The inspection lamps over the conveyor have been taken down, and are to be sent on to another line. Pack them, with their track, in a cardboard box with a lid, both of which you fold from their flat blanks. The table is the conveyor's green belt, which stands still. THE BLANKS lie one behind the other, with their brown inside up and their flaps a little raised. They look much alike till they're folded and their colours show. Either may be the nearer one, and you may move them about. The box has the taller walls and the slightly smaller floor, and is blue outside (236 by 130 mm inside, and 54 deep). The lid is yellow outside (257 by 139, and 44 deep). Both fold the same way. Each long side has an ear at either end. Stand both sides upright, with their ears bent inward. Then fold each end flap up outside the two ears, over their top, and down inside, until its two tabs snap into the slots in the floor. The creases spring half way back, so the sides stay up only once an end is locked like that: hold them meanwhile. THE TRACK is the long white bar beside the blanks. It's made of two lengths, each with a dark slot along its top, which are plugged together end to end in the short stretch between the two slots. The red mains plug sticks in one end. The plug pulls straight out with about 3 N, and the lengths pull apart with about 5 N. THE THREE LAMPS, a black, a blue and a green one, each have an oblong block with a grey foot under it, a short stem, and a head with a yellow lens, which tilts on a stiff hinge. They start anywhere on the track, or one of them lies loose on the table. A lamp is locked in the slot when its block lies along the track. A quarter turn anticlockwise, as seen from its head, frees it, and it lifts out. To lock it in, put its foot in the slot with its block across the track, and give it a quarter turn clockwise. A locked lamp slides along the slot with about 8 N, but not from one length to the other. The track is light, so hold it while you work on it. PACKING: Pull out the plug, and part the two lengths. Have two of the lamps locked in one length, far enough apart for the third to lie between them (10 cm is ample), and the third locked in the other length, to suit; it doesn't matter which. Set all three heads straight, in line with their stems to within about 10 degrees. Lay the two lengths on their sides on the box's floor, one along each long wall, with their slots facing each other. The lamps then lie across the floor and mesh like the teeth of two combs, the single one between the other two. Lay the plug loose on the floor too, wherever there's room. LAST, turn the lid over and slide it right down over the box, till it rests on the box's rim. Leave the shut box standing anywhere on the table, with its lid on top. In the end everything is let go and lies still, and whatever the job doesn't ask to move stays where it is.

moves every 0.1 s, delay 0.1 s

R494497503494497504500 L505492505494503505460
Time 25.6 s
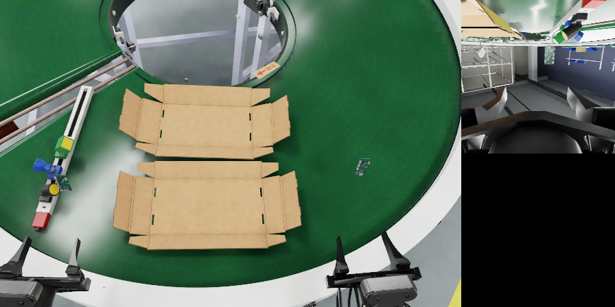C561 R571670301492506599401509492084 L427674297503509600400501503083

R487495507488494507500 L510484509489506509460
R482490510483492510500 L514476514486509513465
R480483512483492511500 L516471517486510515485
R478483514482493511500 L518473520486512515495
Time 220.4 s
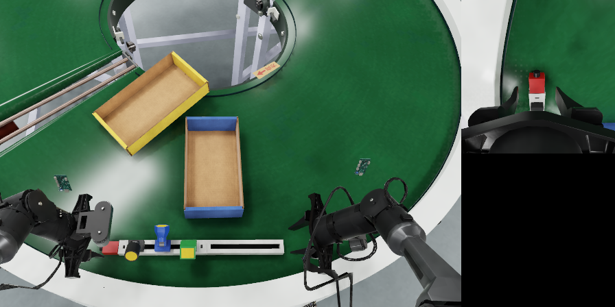C561 R544701306445584498498501600049 L441704304531595501498499600050

R486524499 L511529498
R487525500 L509520499
R487525500 L506511500
R494519500501500498460 L504504500499501499460
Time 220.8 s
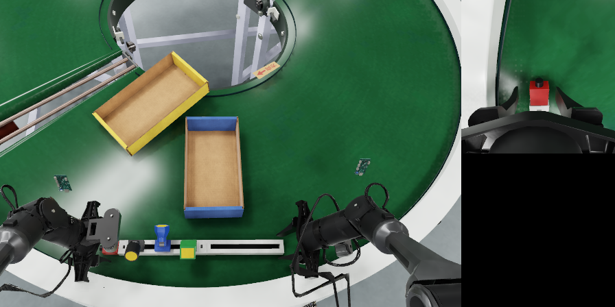C561 R538709305444583497498502600049 L444711304531595502498499600050

R501513500501500496460 L503502499498501499460
R504507499501499497466 L497502500499501500466
R504506499501499497471 L491503501499501501478
R505506499501499497471 L487502500499501501478
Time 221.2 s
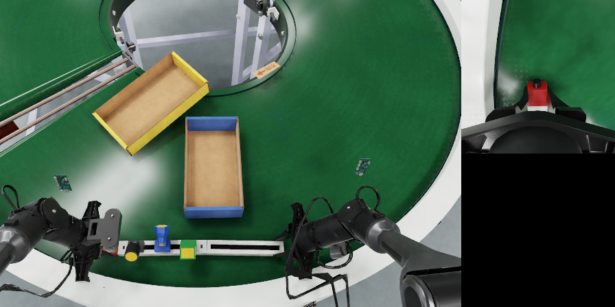C561 R537711305445583497498502600030 L443711304532595502498499600023

R505506499501500497471 L484501499498501500478
R505506499501500497490 L483500497
R505506499501500497490 L483500496497501499490
R505506499501500497490 L491486502
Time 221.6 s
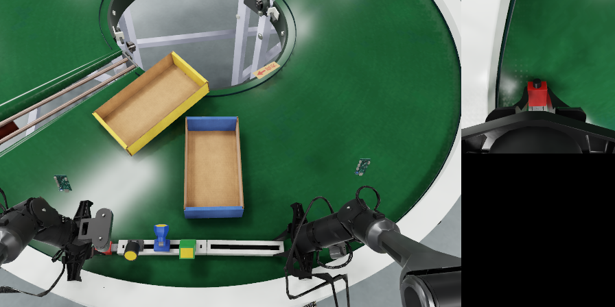C561 R537711305445583497498502600030 L438711304532595502497499600023

R505506499501500497490 L499472507
R505506499501500497490 L504462512499501500490
R505506499501500497490 L512463517
R505506499501500497490 L519467521500500499490
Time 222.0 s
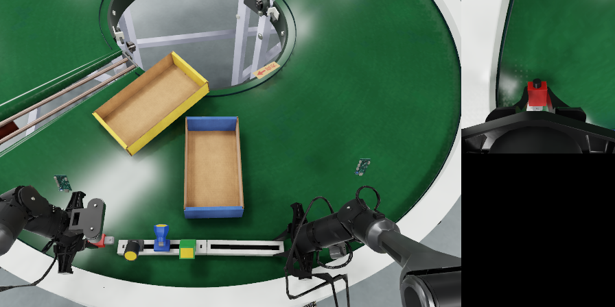C561 R537711305445583497498502600030 L437702308531595502498499600023

R505506499501500497490 L523471524
R505506499501500497490 L527476526
R505506499501500497490 L531481527500500499490
R505506499501500497490 L532483528
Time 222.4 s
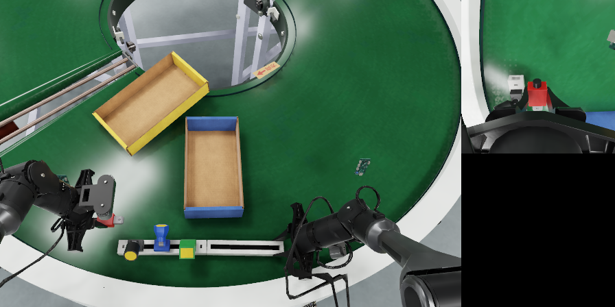C561 R537711305445583497498502600030 L445694317532595503498498600023

R505506499501500497490 L535485525
R505506499501500497490 L538486523501499499490
R505506499501500497490 L539487521
R505506499501500497490 L542487518
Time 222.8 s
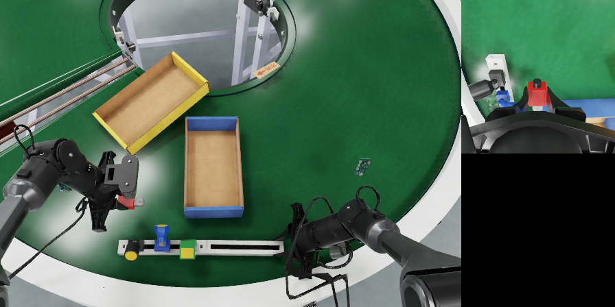C561 R537711305445583497498502600030 L456691326532595503497498600023

R505506499501500497490 L543488516502499498490
R505506499501500497490 L544488513502499498490
R505506499501500497490 L544488512503499497490
R505506499501499497490 L546487513504499497490
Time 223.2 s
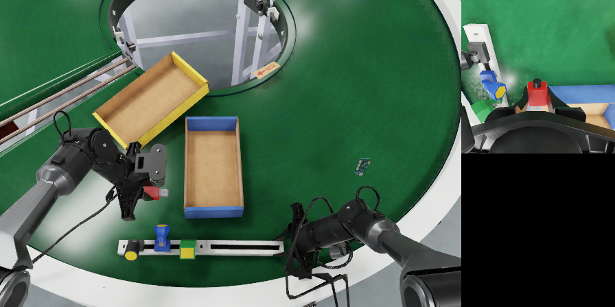C561 R537711305445583497498502600030 L469691330532595502497499600023

R505506499501500497490 L545486513504499497490
R505506499501500497490 L546485513504499497490
R505506499501500497490 L546484513504499497490
R505506499501500497490 L546484512504499497490
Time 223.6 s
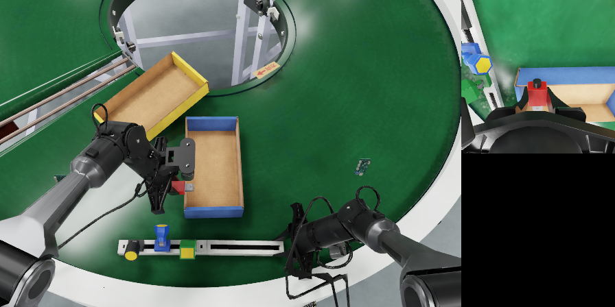C561 R537711305445583497498502600030 L483691334532595502496499600023

R505506499501499497490 L544492511504499497490
R505506499501499497490 L542500511505499497490
R505506499501500497490 L537502511505499496490
R504506499501500497490 L527509512506499496490
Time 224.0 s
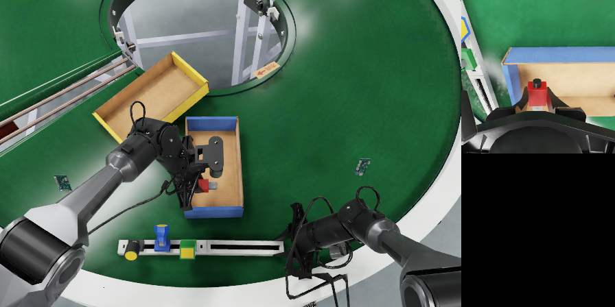C561 R537711305445583497498502600030 L495696336531595500496501600023

R505506499501499497490 L519515512507499496490
R505506499501500497490 L514518511507499495490
R505506499 L511514508506500496490
R505506499501499497490 L509507506505500496490
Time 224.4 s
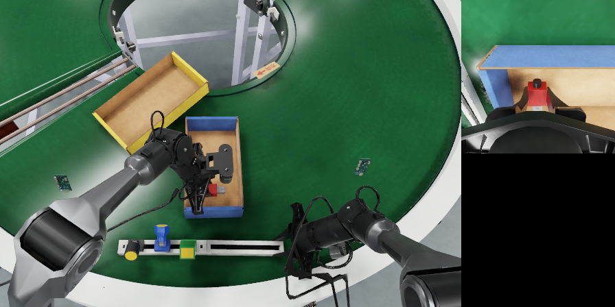C561 R537711305445583497498502600030 L498707337531595501495500600023

R505506499501500497490 L509494506506500496514
R505506499 L509485507506500495514
R505506499501500497490 L509472506506500495511
R505506499501499497490 L508461505506501495500
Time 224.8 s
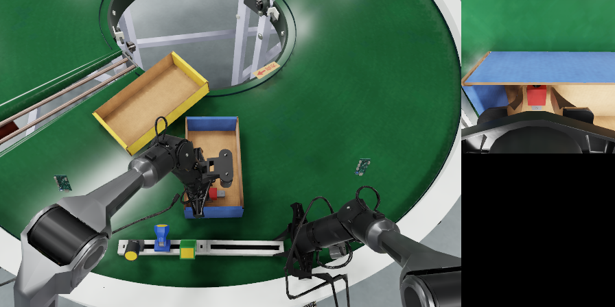C561 R537711305445583497498502600030 L498710338531595501495500600036

R505506499501500497490 L510460511506500495489
R505506499501500497490 L511460517507500495489
R505506499501499497490 L511465523507500496481
R505506499501499497490 L510472526506500496486
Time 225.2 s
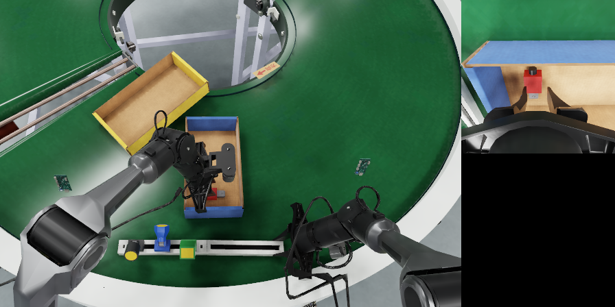C561 R537711305445583497498502600030 L500704341533594503496498600018

R505506499 L508486521505500497482
R505506499 L505497516505499497488
R505506499501500497490 L504495505505499497500
R505506499501500497490 L504487499506499496500
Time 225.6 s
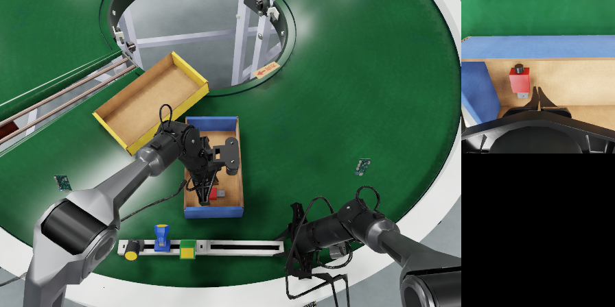C561 R537711305445583497498502600030 L501709343532595501496500600000

R505506499501499497490 L505482493506500496500
R505506499501499497490 L506478491507500495500
R505506499501500497490 L509475490507500495500
R505506499501499497490 L509476489507500495500
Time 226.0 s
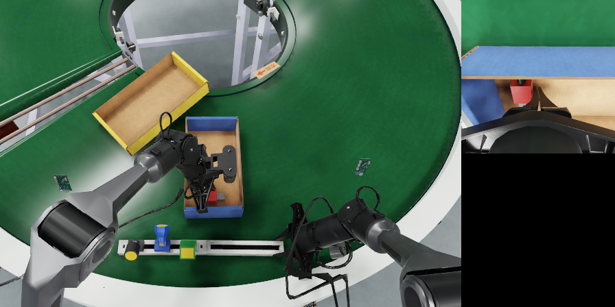C561 R537711305445583497498502600030 L500711339530595501496501600000

R505506499501499497490 L509477489506500495500
R504506499501499497490 L509478489506500495500
R504506499501499497490 L508463499506499494500
R505506499501500497490 L508448508507499494500
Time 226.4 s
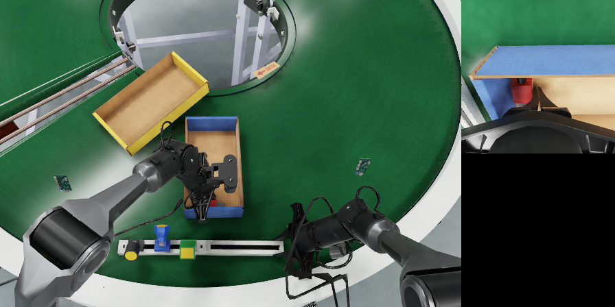C561 R537711305445583497498502600030 L500710334530595501497500600000

R505506499501500497490 L507447512506499494500
R505506499501500497490 L506441510506499495500
R505506499501500497490 L503438507506499496500
R505506499 L502444507506499496500
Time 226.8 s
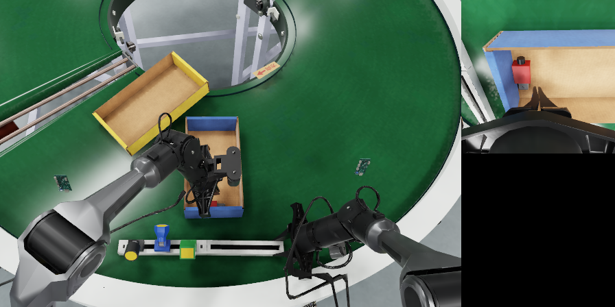C561 R537711305445583497498502600030 L502699336532595501497500600000

R505506499501500497490 L500447502512495499540
R505506499501500497490 L498449498518492502540
R505506499501500497490 L497450492523490504540
R505506499501500497490 L499452487525490504520
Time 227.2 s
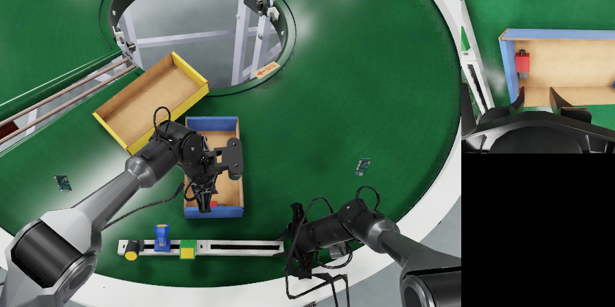C561 R537711305445583497498502600030 L500689334525596512491490599046

R505506499501500497490 L497460480527491503506
R505506499501499497490 L494467475527493503500
R505506499501500497490 L493474472528496501500
R505506499501500497490 L494478471528499499500
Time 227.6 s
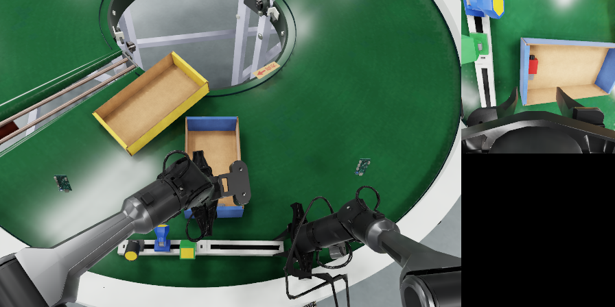C561 R537711305445583497498502600030 L497684322511593534486467593052

R505506499501500497490 L498479483522501497500
R505506499501500497490 L499480483522505495500
R505506499501500497490 L499481478523508494500
R505506499501499497490 L501483483520507494500
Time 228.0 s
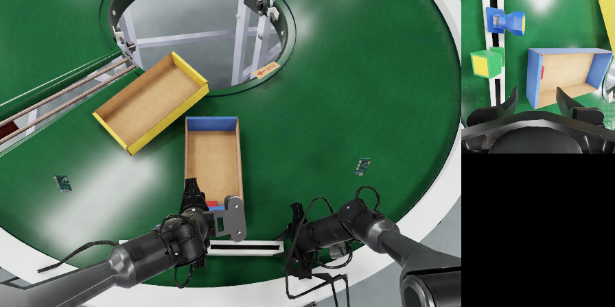C561 R537711305445583497498502600030 L493683312509585551488450586052

R505506499501499497490 L501484481518509492500
R505506499501500497490 L499487476517511490500
R505506499501500497490 L500487481515510491500
R505506499501500497490 L501491480514512490500
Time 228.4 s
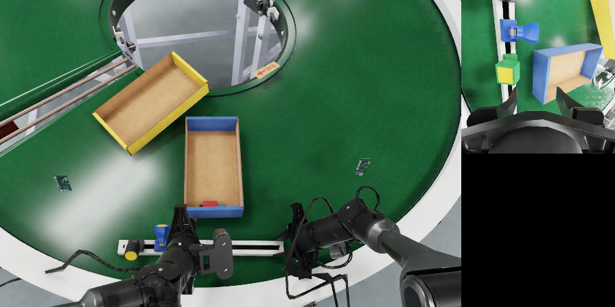C561 R537711305445583497498502600030 L490684303517577561491439579052

R505506499501500497490 L501494479513514490500
R505506499501499497490 L502495480512513491500
R505506499501499497490 L505500489510511494500
R505506499501500497490 L507503496508508496500
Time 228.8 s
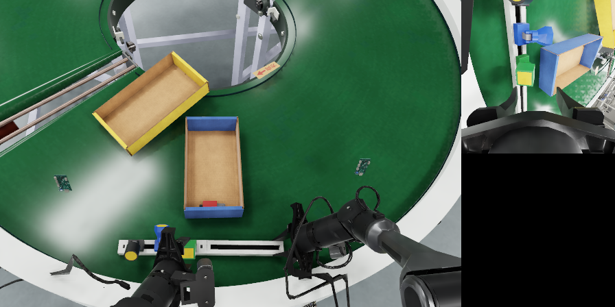C561 R537711305445583497498502600030 L488686296528571565494434575052

R505506499501500497490 L508505499507507497500
R505506499501499497490 L508503500506506498500
R505506499501500497490 L508502501506506499500
R505506499501500497490 L508502501506506500500
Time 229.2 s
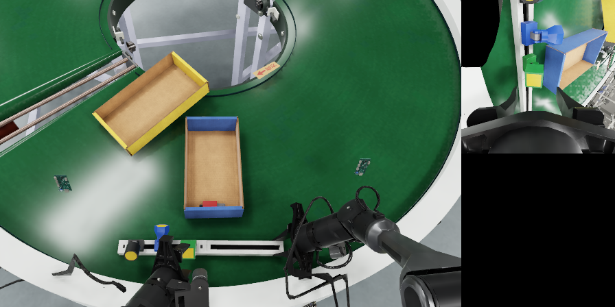C561 R537711305445583497498502600030 L488690294532569565494433574052

R505506499501499497490 L508502501506505500500
R505506499501499497490 L508502501506505500500
R505506499501500497490 L507502501506505500500
R505506499501500497490 L507500502506505500500
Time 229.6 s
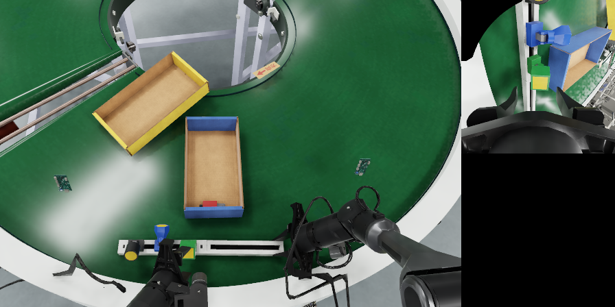C561 R537711305445583497498502600030 L488693294534568565496432573052

R505506499501499497490 L507497503505504500500
R505506499501499497490 L507495503505504500500
R505506499501499497490 L506494503505503501500
R505506499501499497490 L506494504505503501500
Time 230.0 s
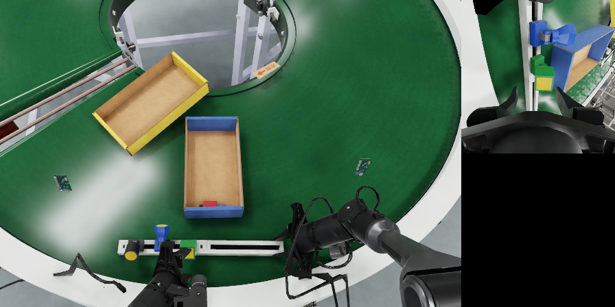C561 R537711305445583497498502600030 L488694293535568564496432574052

R505506499501500497490 L506493504506503501500
R505506499501500497490 L506493504506503501500
R505506499501499497490 L505493504506503501500
R505506499501499497490 L505493505506503501500
R505506499501499497490 L505493505506503501500
R505506499501499497490 L505493505506503501500
R505506499501499497490 L505493505506503501500
R505506499501499497490 L505493505506503501500
R505506499501499497490 L504494504505502500500
R505506499 L503495503503501500500
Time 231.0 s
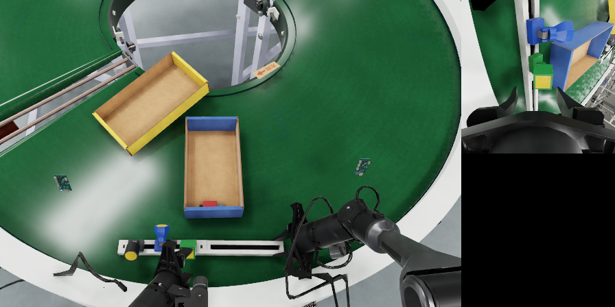C561 R537711305445583497498502600030 L489693294536566565499430572052

R505506499501499497490 L501496503
R505506499501499497490 L501497502
R505506499501499497490 L501497502
R505506499501499497490 L501497502
R505506499501499497490 L501497502
R504506498501499497490 L501497502
R504506499501499497490 L501497502
R505506499501499497490 L501497502
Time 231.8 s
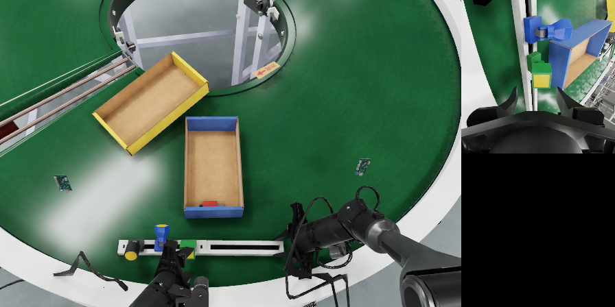C561 R537711305445583497498502600030 L489693294536566566499430571052

R505506499501500497490 L501497501
R505506499
R505506499501499497490
R505506499
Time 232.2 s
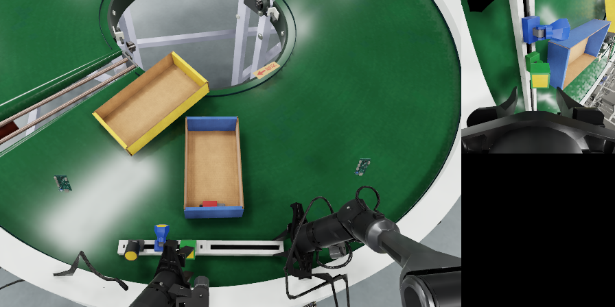C561 R537711305445583497498502600030 L489692294536566566499429571052

R505505501502500497490 L502500503494502498500
R504503504503500497490 L503501505487504496500
R504504504503500497490 L502505507489504496500
R504504503503500497490 L503507506493503496500
R504503503503500497490 L503508506496501496500
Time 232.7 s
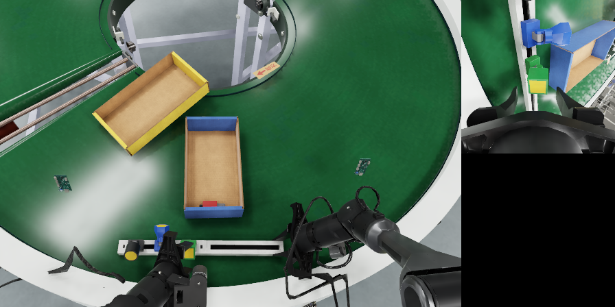C561 R537711305445583497498502600030 L489693297538570560500435576052

R504503503502500497490 L503508502497501497500
R504503502502500498490 L501509501497501498493
R504503503502500498490 L500510501497501498493
R505504503503500497490 L499511501497500499500
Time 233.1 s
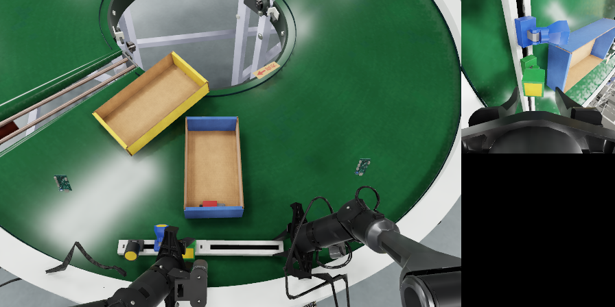C561 R537711305445583498498502600030 L490695300539569560499435576045

R504504503503500497490 L499511501497500499500
R504504503503500497490 L499511502497500499500
R504504502502500497490 L498510501497499499500
R504503502502500498490 L498508499497499499460
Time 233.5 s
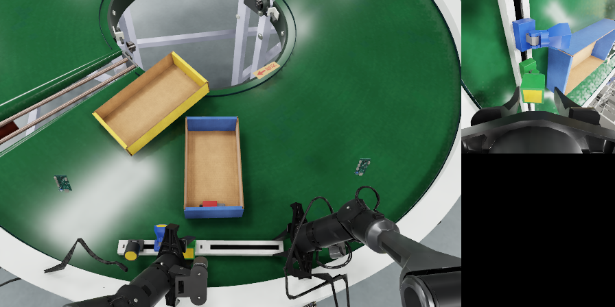C561 R537711305445583498498502600030 L490697301539569560500434575045

R504503502502500498490 L498506497496499499460
R505504502502500497490 L498505497497500499471
R504504502502500497490 L498504497497500499473
R504504502502500497490 L498504497496499499473
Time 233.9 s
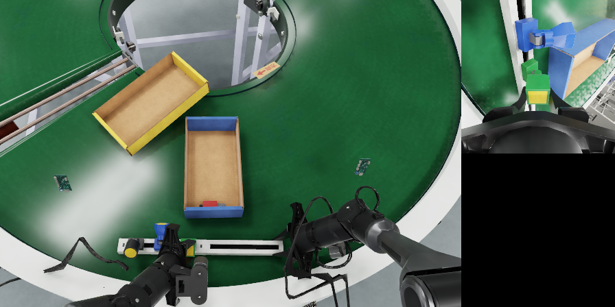C561 R537711305445583498499502600030 L490697301540569560500434575028

R505504502502500497490 L497504497497499499473
R505504502502500497490 L497504497497499499490
R505504503502500497490 L497504497496499498490
R505504502502500497490 L497504497496499498490
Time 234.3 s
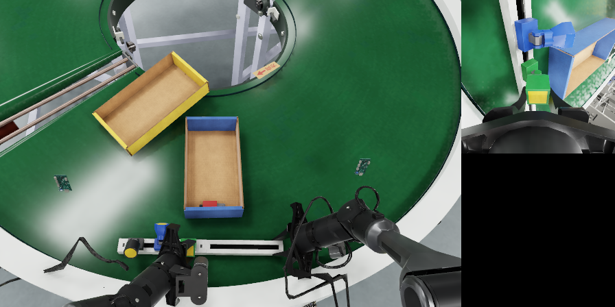C561 R537711305445583498499502600030 L490697301540569560500434575028

R505504502502500497490 L498504497496499498490
R505504502502500497490 L497504497497499498490
R505504502502500497490 L497504497497499499490
R505504502502500497490 L497505497496499499490
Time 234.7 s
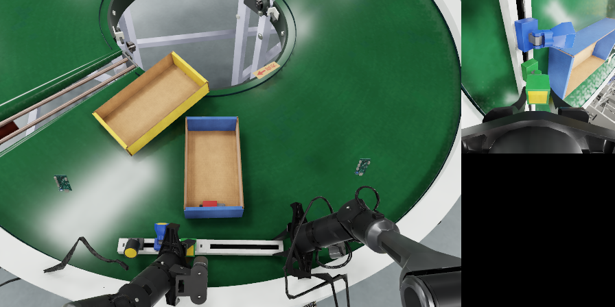C561 R537711305445583498499502600030 L490697302540569560500434575028

R505504502503500497490 L498504497496499499490
R505504502502500497490 L497504497496499499490
R505504502502499497490 L497504497496498499490
R504503502502499498490 L497504497497498499490
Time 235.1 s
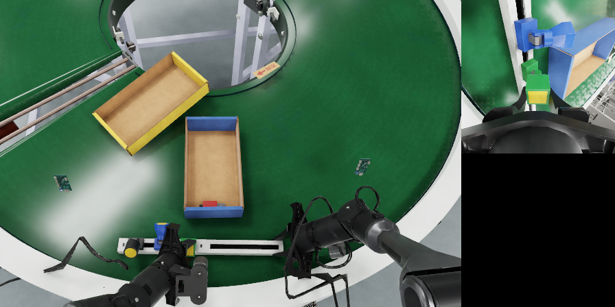C561 R537711305445583498499502600030 L490697302540569560501434575028

R504504502503500497490 L497504497497498498490
R504504502503499497490 L497504497497498498490
R505504502502499497490 L497504497497498499490
R505503502502500498490 L497504497497499499490
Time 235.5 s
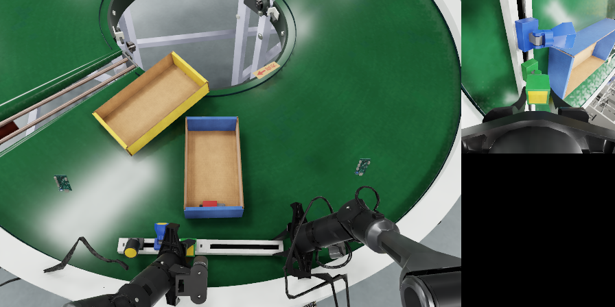C561 R537711305445583498499502600030 L490697302540569560499435576028

R505504502502500497490 L497505497497499499490
R504504502502499497490 L497505497497499499490
R504504502502499497490 L497504497497499499490
R505504502503500497490 L497504497497499500490
R505504502503500497490 L497504497497499500490
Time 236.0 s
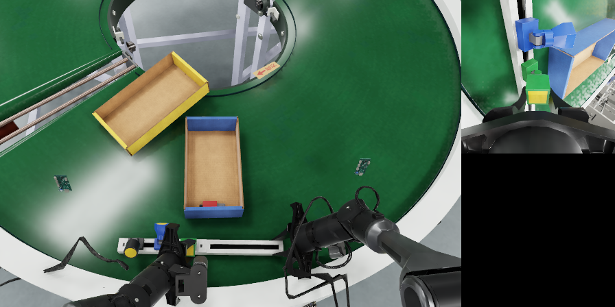C561 R537711305445583498499502600030 L490697302540569560499434576028

R505504502502500497490 L497504497497499499490
R505504502502499498490 L497504497497498499490
R505503502502499498490 L497505497496498499490
R504504502502499497490 L497504498497498499490
R504504502502499497490 L497504497497499499490
R504504502502499497490 L503500497489500496490
R505504502502500497490 L507498497483501495490
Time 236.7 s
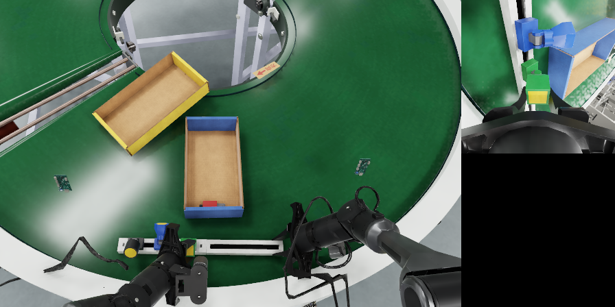C561 R537711305445583498499502600030 L490697302540571558500437578028

R505504502502500497490 L509497496484502494490
R505504502502500497490 L512493500485502492490
R505504502502499497490 L511493501489501492490
R505504502502499497490 L513489506489500490490
